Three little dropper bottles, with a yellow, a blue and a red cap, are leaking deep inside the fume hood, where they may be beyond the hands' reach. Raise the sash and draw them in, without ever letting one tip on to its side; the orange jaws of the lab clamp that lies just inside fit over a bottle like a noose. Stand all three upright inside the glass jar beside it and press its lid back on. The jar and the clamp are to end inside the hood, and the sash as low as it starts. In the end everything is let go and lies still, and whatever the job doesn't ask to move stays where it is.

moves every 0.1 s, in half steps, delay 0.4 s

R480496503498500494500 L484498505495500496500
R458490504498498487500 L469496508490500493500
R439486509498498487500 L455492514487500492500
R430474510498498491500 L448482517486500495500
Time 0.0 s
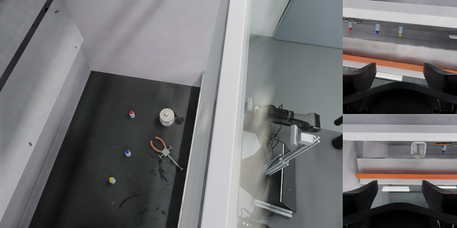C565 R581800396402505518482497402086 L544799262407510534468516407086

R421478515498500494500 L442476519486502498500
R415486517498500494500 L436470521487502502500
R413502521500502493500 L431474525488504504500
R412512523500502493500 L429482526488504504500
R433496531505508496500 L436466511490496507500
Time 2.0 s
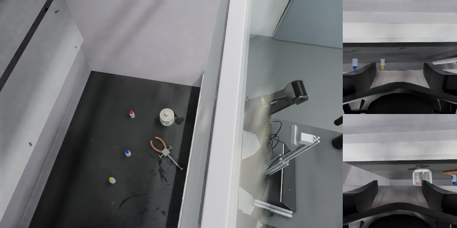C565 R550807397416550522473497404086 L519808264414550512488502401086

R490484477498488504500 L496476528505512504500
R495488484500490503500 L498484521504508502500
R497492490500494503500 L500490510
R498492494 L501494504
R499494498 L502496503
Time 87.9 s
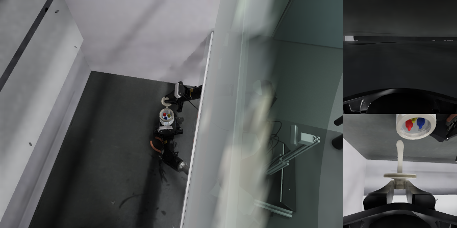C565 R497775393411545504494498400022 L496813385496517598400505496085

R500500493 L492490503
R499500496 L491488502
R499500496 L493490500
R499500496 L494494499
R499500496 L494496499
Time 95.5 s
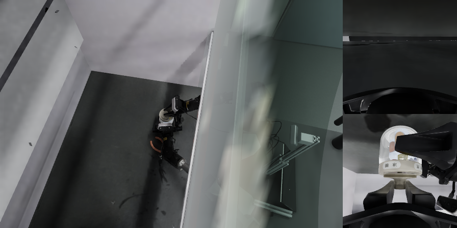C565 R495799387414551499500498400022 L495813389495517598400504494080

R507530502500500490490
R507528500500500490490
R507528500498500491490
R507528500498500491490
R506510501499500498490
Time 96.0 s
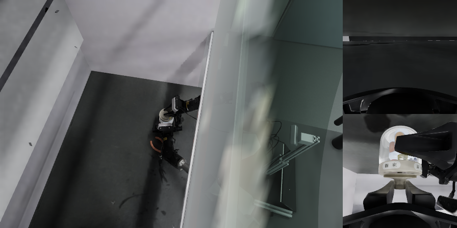C565 R495799387414551499500497400022 L495813389495517598400504494080

R503490500498500504490
R501488502
R502488503
R503494500
R503500500
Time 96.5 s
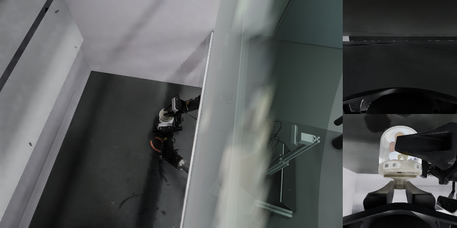C565 R495799387414551499500497400022 L495813389495517598400504494080

R506510501499502498490
R507518502499502496490
R511530502500502490490
R514540502500502487490
R518552501500502483490
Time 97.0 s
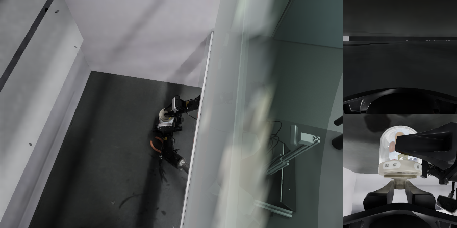C565 R495799387414550498500497400022 L495813389495517598400504494080

R521564502499500478490
R521564502499500478490
R520562500500500480490
R514542499499500486490
R510522500498502494490
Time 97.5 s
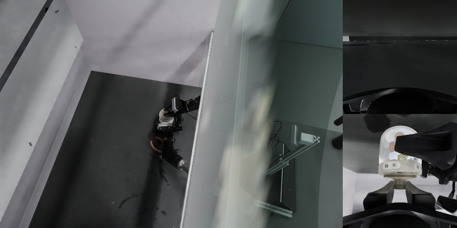C565 R495799387413550499500497400022 L495813389495517598400504494080

R508524501500502493490
R508526501498502491490
R510526503498500491490
R511526502498500491490
R510526500500500493490
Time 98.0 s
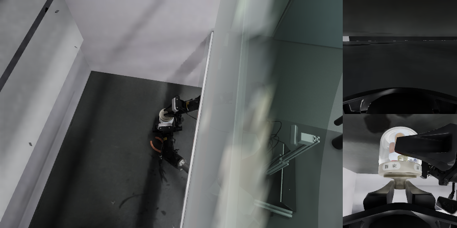C565 R495799387414550499500498400022 L495813389495517598400504494080

R510526500498500491490
R508526501498500491490
R510526500498500491490
R510526500498500491490
R510526500498502491490
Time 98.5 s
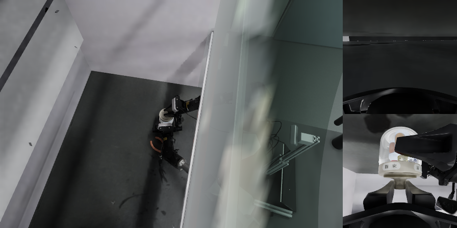C565 R495799387414550499500498400022 L495813389495517598400504494080

R510524500498502491490
R510526500498502491490
R508526501498500491490
R508526501500500493490
R510526500500500493490
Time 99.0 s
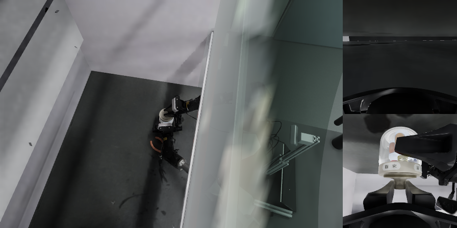C565 R495799387414550499500497400022 L495813389495517598400504494080

R510526500498500491490
R508524501498500491490
R508524501498500491490
R510526500498500491490
R510524500498500491490
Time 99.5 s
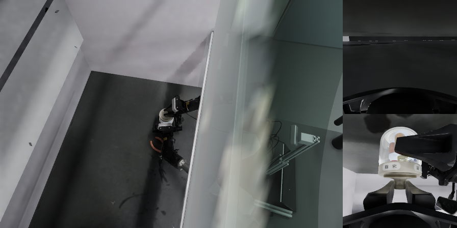C565 R495799387414550499500498400022 L495813389495517598400504494080

R510524500498502491490
R510524500498502491490
R510524500498502491490
R510524500500500493490
R508524501500500493490
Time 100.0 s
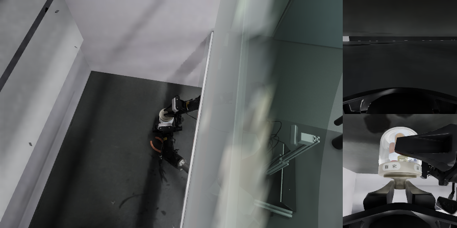C565 R495799387414550499500498400022 L495813389495517598400504494080

R508524501500500493490
R510524500500500493490
R507520500499500498490
R507518500499500506490
R510524500498500501490
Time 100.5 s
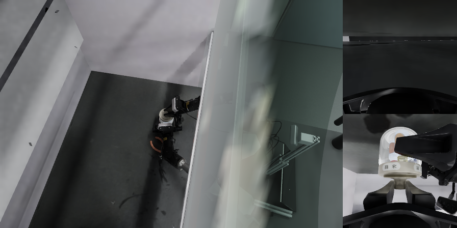C565 R496799387414550499500497400022 L495813389495517598400504494080

R511532502499500496490
R514544502498500487490
R518556501498500481490
R518554501498500481490
R516552501498500481490
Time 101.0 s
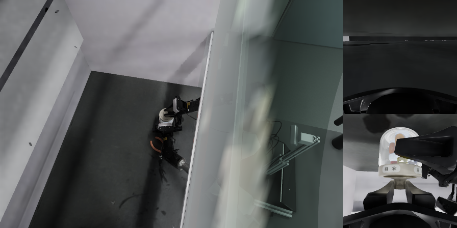C565 R496800387412547499500498400022 L495813389495517598400504494080

R511534502499500488490
R506516501498500494490
R504506502499500498490
R503496500498500501490
R500492500498500504490
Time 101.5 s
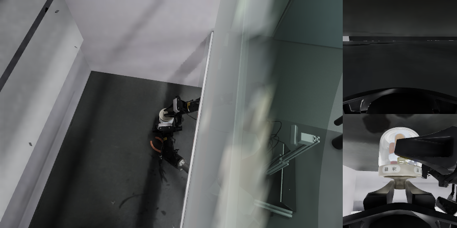C565 R496800387411546499500498400022 L495813389495517598400504494080

R500486500
R500480500
R500476500
R500472500
R501466502
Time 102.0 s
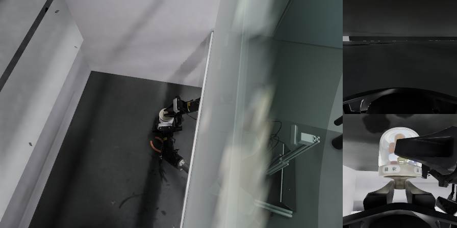C565 R496800387411546499500498400022 L495813389495517598400504494080

R500466503
R500468503
R498468501499500506490
R498468501498500507490
R498468501498500507490
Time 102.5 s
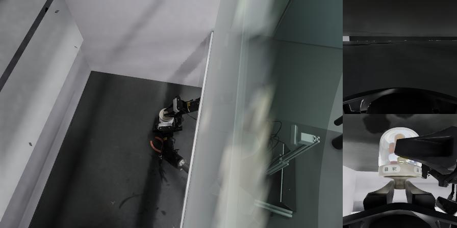C565 R496800387412547499500498400022 L495813389495517598400504494080

R498468501499500506490
R497468500499500506490
R497470500500500507490
R494470499499500508490 L496500498
R494472499499500508490 L493500498
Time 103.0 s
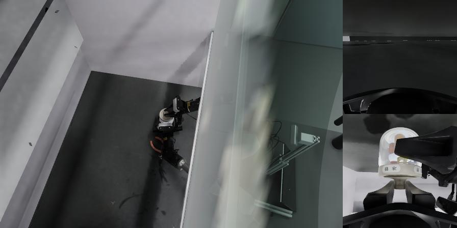C565 R496800387412548499500497400022 L495813389495517598400504495080

R494474499499500508490 L493500498
R494474499499500508490 L493500498
R495476496499498508490 L493500498
R495476496500498507490 L493500498
R494478499500500507490 L493500498
R494478499500500507490 L495500496
R494480499500500507490 L495500496
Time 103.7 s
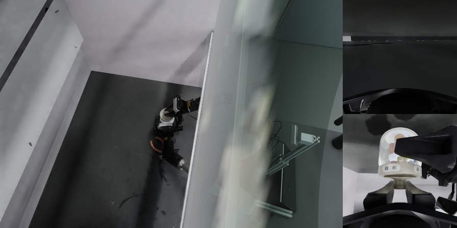C565 R497799387413549499499497400022 L496813389496517598400504495080

R496480498500498507490 L496500498
R496480498500498507490 L496500498
R496482498500498507490 L496500498
R494486499 L496502498
R494488499 L496504498
R496490498 L497506500
R496492498 L497508500
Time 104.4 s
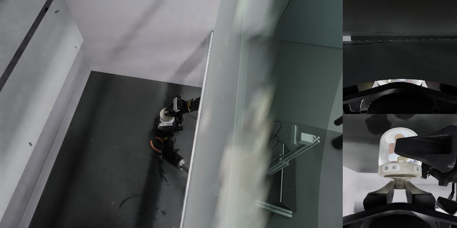C565 R497799387413549499499497400022 L496812389496517598400503495080

R497494500 L500508500
R497494500 L500508500
R497494500 L500508500
R499496498 L500508500
L500508500
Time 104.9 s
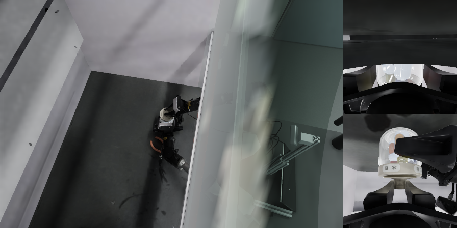C565 R496798387412547499500497400022 L495811389495517598400503495080

L500508500
L500508500
R500502500 L500508500
R500508500 L500508500
R500514500 L500506500
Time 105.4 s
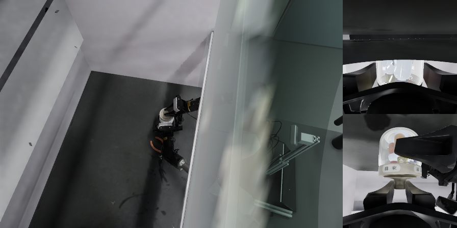C565 R496798387412547499500498400022 L495811389495516599400503495080

R500518500 L500506500
R500522500 L501506502
R501524502 L501506502
R501526502 L503504500
R501524502
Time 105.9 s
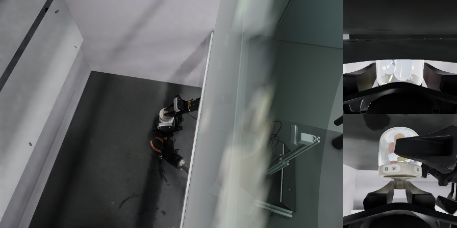C565 R496798387411546498500497400022 L495811389495517599400503494080

R501522502 L504498502
R503520500 L504498502
R503520500501502494514 L504496502501502502514
R503520500501502494510 L504496502501502502507
R503518500501502494520 L504496502501502502506
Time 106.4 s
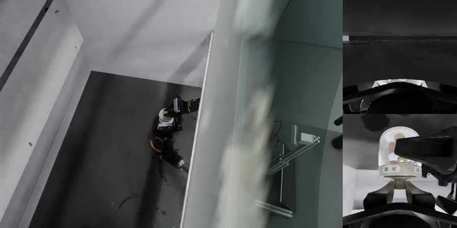C565 R496799387410544498501497400022 L495812389495517598400504494080

R511538502502500483511 L501478502
R518542501503498480506 L498458484507502502500
R522530499501498482500 L499452468
R529508498502498486500 L501446444504502502500
R537494500502498486500 L499440428
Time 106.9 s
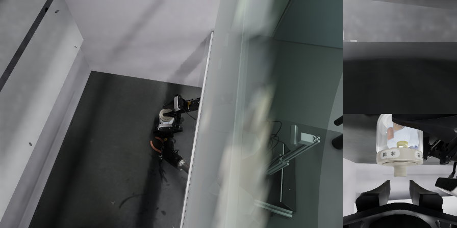C565 R494794387408538499499496400040 L496817389496520598400505495085

R551484504502498486500 L498438414507496500500
R562482506502500486500 L497440407509492498500
R576490511502500486500 L507442400508480494495
R584498512501500484500 L514444392507470492495
R589510518502502486500 L519446388505462494490
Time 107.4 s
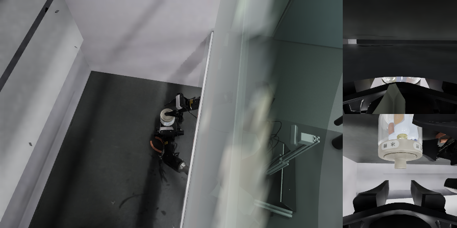C565 R498789387408539499500496400043 L497813381497522598400505496085

R591516521500504487500 L519450386504456495492
R591520524500504487500 L518456381502454499490
R590522523500506487500 L521458379501454502493
R587524522499506486500 L523460378500454503489
R585526523499506486500 L523462378499456506492
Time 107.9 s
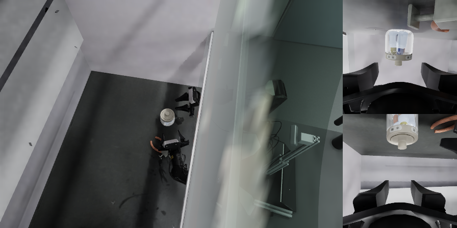C565 R513776388406535500499496400043 L501802360480521596403509478076

R584528525501508484500 L525464376499458506489
R582530523501508484500 L527466380499460508492
R580530523500508483500 L527468382500462507490
R576530525500508483500 L526468385500464507493
R571524524500508483500 L527466390499468506492
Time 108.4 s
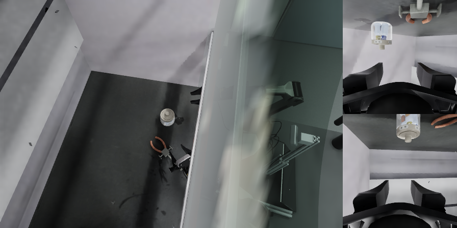C565 R532767392404529504495496400043 L507792334448523582417507445060

R564520522498508481500 L525466391498472504495
R553512518497508482500 L523464390497472502495
R544500515498508484500 L521464389497472500500
R531484514498508487500 L521464392494472499500
R519476516498508487500 L518462391492472496500
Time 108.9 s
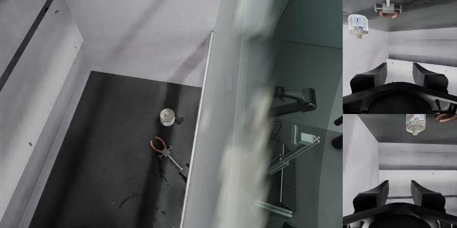C565 R551757397403522511489497401043 L516782307426521564435505424045

R505472516496506485500 L515460394489470496500
R492470516496504485500 L512450393486468495500
R480470513496502485500 L507434400486466495500
R469468508496498485500 L502422406488466494500
R460468507496498485500 L494406422490468497500
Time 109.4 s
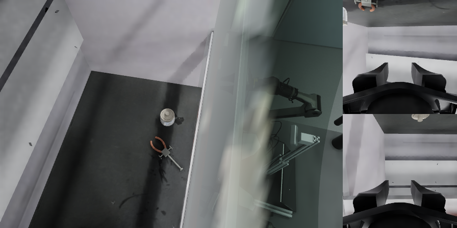C565 R564743398402515516483497401043 L525771282415522548453508412042

R452474509497498482500 L485396434492472499500
R447476510495498484500 L475384454492478503500
R445476514497498482500 L466376468494484505500
R441476515497498482500 L454376482495488506500
R438476514496498481500 L443378488495490506500
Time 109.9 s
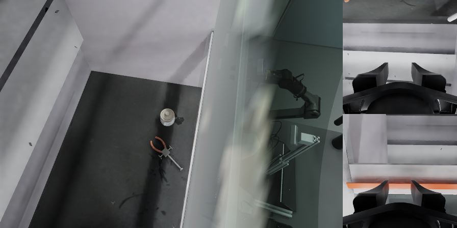C565 R570722398402504519481498402043 L533754263407524528473508404042

R432482516496498481500 L437378490496490508500
R429490519493498480500 L434378492496492508500
R411514522493498478500 L430384493497492510500
R394532525494498475500 L427388493497492510500
R382556526494498472500 L403420498496492505500
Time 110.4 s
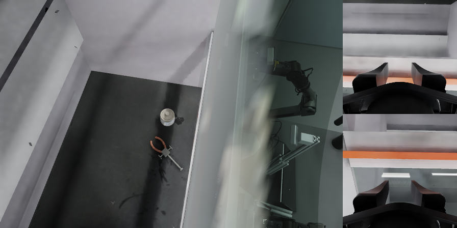C565 R572702397402495518482498402043 L539725258404515523478507403042

R380572527494500472500 L380450500497492502500
R386576525494500472500 L364490502496490498500
R394574525495500474500 L360512503496490495500
R401574522495500474500 L373514501496490498500
R408574521496500475500 L386514501494490499500
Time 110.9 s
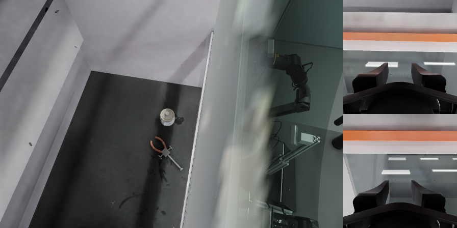C565 R567694398402493518482497402043 L539700259403504523477506403042

R423568518496500475500 L402512499494492499500
R428566517496500475500 L412510496494492499500
R429566516496500475500 L419508496496490501500
R432564516496500475500 L422506493496490501500
R434564515498498477500 L422506493496490501500
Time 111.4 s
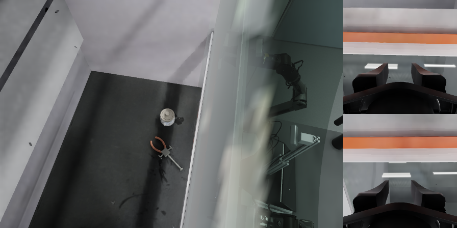C565 R559696400402496518482496402043 L529700260403507523478506403042

R435564514498498477500 L422506493494490499500
R443558511499498478500 L432506496496492501500
R460542507498500484500 L450504497497494500500
R482524503498500491500 L470500500
R496508501 L492496499
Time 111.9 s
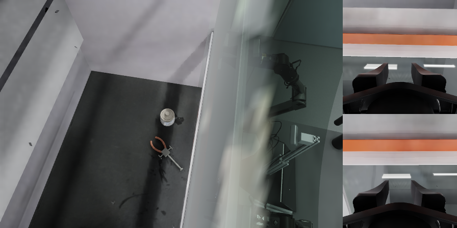C565 R556698401402498518482497402043 L526701260403507522479506403042

L503492500
R503498498 L504494499
R503498498 L503498500
hold
hold
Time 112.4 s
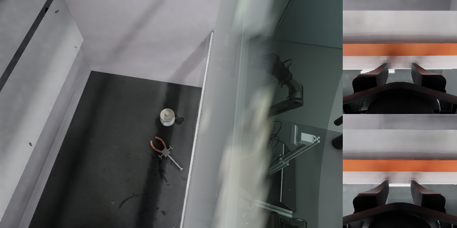C565 R550704402402507518482497402043 L516703260402510518482504402042

hold
R500508500 L500508500
R498516501499502498500 L498518501
R497518500500502497500 L497526500498500497500
R498516501500502497500 L497528500498500494500
R497516502499502496500 L496530501498500491500
R495518504498500494500 L496532501497500490500
R495522504498500494500 L494536502496500488500
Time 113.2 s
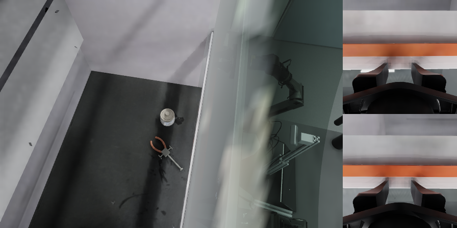C565 R549707402402509518482497402043 L516704260402509518482504402042

R494528502498500491500 L494540502498500487500
R494534502498500491500 L494546502498502487500
R494540502498500491500 L494552502498502487500
R494550502499500488500 L494556502496502485500
R494560502499500486500 L494566502495500484500
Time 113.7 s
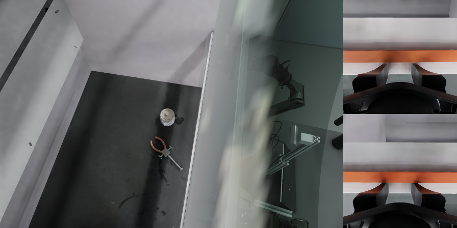C565 R549709402402511518481497402043 L516706260402511519482504402042

R491574502497500482500 L494578502494500479500
R490584503496500478500 L490590500495500476500
R485596504496500475500 L488602501494500472500
R485606504496500471500 L488612501493500470500
R485616504496500471500 L487622502492500469500
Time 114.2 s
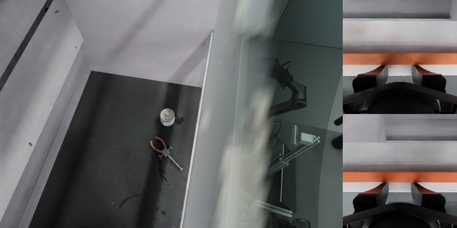C565 R551710402402507518481497402043 L517707260402508519481505402042

R485622504494500469500 L487628502493500468500
R484630505493500468500 L487636502492500466500
R485634504495500466500 L488640501494500465500
R485636504495500466500 L488642501492500463500
R487636502495500466500 L491642502494500465500
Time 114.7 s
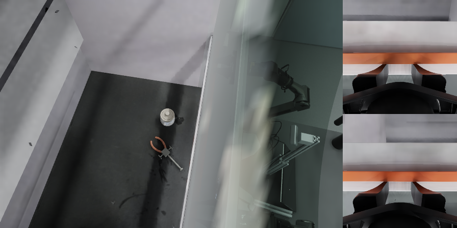C565 R551717402402508519481497402043 L518715260402509519481505402042

R488636504495500466500 L491642502492500466500
R490632503494500469500 L493638500493500468500
R491630502496500471500 L494634502493500468500
R491626502495500474500 L496632501494500469500
R494622502495500474500 L497628500494500472500
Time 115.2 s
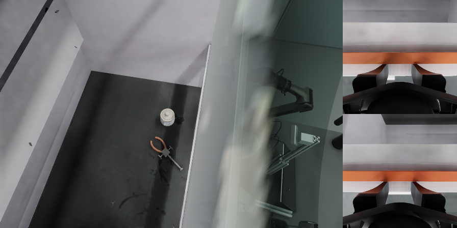C565 R551731402403515518481496402043 L517729260403516519482505402042

R494620502496500475500 L497626500495500474500
R496618501496500475500 L498622501494500475500
R496616501496498478500 L500622500495500476500
R496616501496498478500 L500622500495500476500
R497618500497498480500 L500622500495502476500
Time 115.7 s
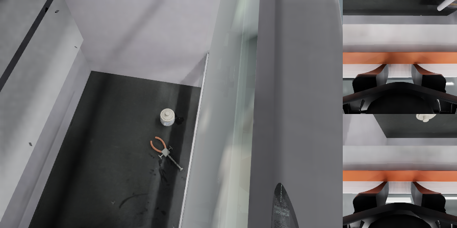C565 R551747402404523518481496402043 L517746260405524518482505402042

R497614500497500480500 L500618500495502476500
R500612500497500480500 L502614499494502479500
R500604500496500478500 L504608499494500479500
R500598500497500480500 L504602499494500479500
R500592500497498480500 L504596499496500478500
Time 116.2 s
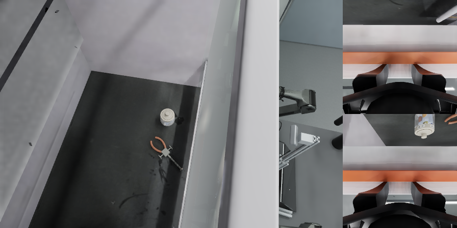C565 R550761402405526517481496402043 L516760260406528518482505402042

R500582500497500482500 L504586499496500481500
R500566500498498484500 L504572499495500484500
R500558500498500484500 L504566499495500484500
R498554501499500486500 L503560500496500485500
R498550501499500488500 L503556500496500485500
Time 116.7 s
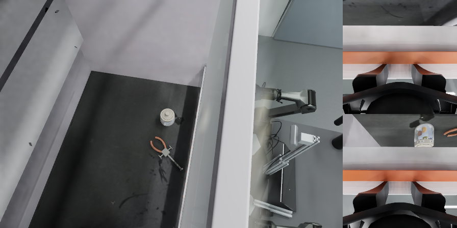C565 R550773402406530517481496402043 L516772260407531518482505402042

R498548501499500488500 L503556500496502485500
R500550500498500487500 L503556500496502485500
R500552500498498487500 L504558499496502485500
R500556500498498487500 L506560498495500484500
R502554499498498484500 L506560498497500482500
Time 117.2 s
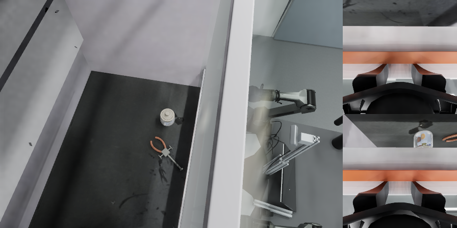C565 R550777402407531517481496402043 L516776260407532518483504402042

R503554500498498481500 L506558498496500481500
R503554500498500481500 L506558498496500481500
R503554500498500481500 L506558498494500479500
R503554500497500482500 L506558498496500481500
R503554500497500482500 L506556498496500481500
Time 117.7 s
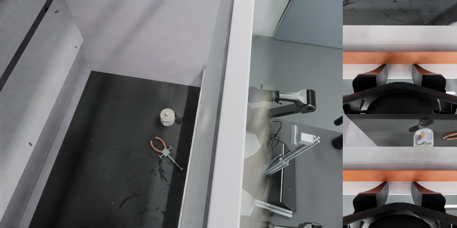C565 R550777402406529517482496402043 L516776260406530519482505402042

R504550499497500482500 L507552500496500481500
R504542499498500484500 L507546500497500482500
R504536499498500487500 L507538500496500485500
R504526499498500491500 L507528500497500490500
R503514498498498494500 L507518500500500493500
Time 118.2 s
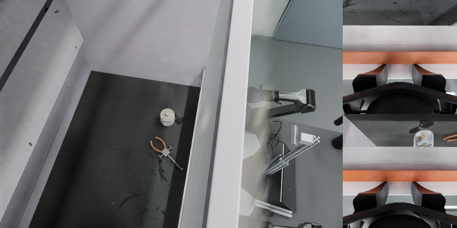C565 R550779402406530517481496402043 L516778260407531518482505402042

L503506500
R500492500 L501494502
R498484501 L497486502
R497482502502500506500 L497478502500502507500
R495478504502502509500 L494472502500502510500
